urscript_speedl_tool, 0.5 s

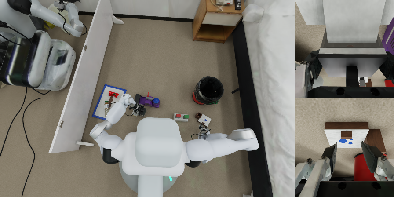R 567 1400 194, 33 79 51, -84 0 55, 43. L -52 1393 331, 43 89 -17, 36 1 93, 76. Camera 1491, 0 95 32, 100 0 0

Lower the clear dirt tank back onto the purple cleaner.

speedl(in_tool([0.000, 0.000, 0.000, 0.00, 0.00, 0.00]), a=5) # right
rq_move(143) # right
speedl(in_tool([0.104, 0.195, -0.111, -0.10, 0.00, -0.18]), a=5) # left
rq_move(168) # left
